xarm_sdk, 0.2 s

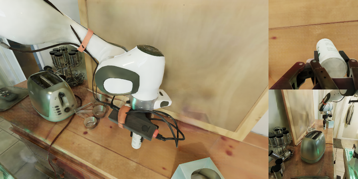R 390 -463 99, -3 1 -100, 2 100 0, 41. Camera 95 -571 544, 74 34 -58, 46 -89 6
arm.set_servo_cartesian([390.3, -463.3, 98.8, 179.7, -1.7, 178.8])
arm.set_gripper_position(397)

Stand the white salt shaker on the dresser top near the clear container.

arm.set_servo_cartesian([400.0, -468.5, 79.8, 179.7, 0.0, 180.3])
arm.set_gripper_position(14)
